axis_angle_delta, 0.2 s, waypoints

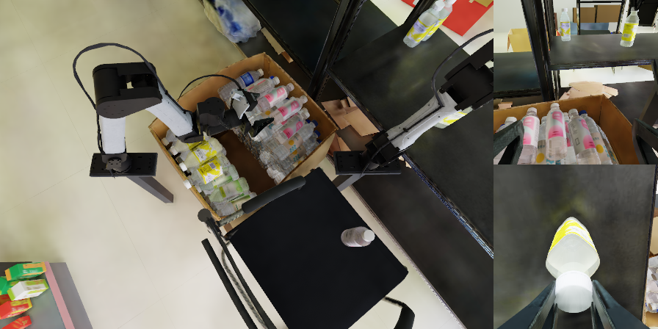R 145 -672 173, -1 5 -100, -38 92 5, 31. L 151 -55 95, 42 -89 -15, -90 -43 1, 95. Camera -291 2 829, 33 -1 -94, -1 -100 0

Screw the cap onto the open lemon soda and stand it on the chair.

right position: 0.1 -0.3 0.7; rotation: -0.03 -0.03 1.00 32.5; gripper: 2.7
left position: 0.0 0.0 0.0; rotation: 0.35 0.69 0.63 0.2; gripper: 9.6
